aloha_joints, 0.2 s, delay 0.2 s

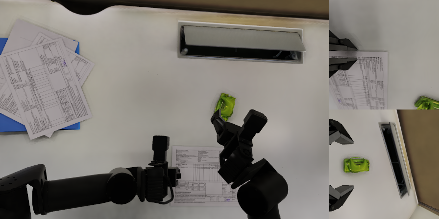R joints 34 -23 -8 -133 -57 46 -47, 325 -325 131, 63 -23 -74, -35 -94 0, 90. L joints 162 166 95 -96 107 7 62, 138 -153 22, 1 -39 -92, 0 -92 39, 16. Camera 268 -8 950, 9 -12 -99, 2 -99 12
[2.829, 2.897, 1.660, -1.682, 1.859, 0.128, 1.084, 0.15, 0.594, -0.397, -0.141, -2.329, -1.002, 0.799, -0.817, 0.84]

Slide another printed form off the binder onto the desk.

[2.835, 2.902, 1.655, -1.685, 1.852, 0.121, 1.091, 0.39, 0.594, -0.397, -0.141, -2.329, -1.002, 0.799, -0.817, 0.84]
